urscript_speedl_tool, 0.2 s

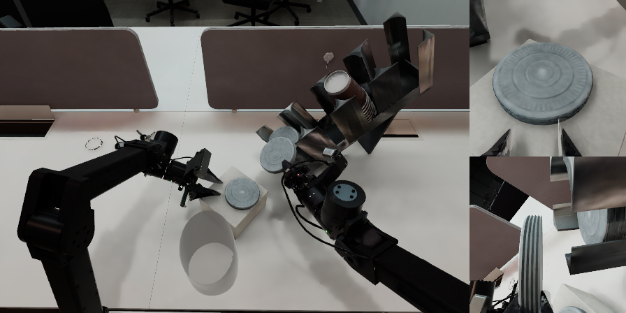R 119 507 358, -40 18 90, 58 81 9, 12. L -56 626 370, 89 43 -13, -15 0 -99, 35. Camera 733, -1 80 61, 100 1 0

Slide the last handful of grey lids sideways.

speedl(in_tool([0.066, -0.018, 0.200, -0.09, 0.11, -0.15]), a=5) # right
rq_move(255) # right
speedl(in_tool([-0.002, 0.001, 0.001, 0.00, 0.00, 0.00]), a=5) # left
rq_move(157) # left
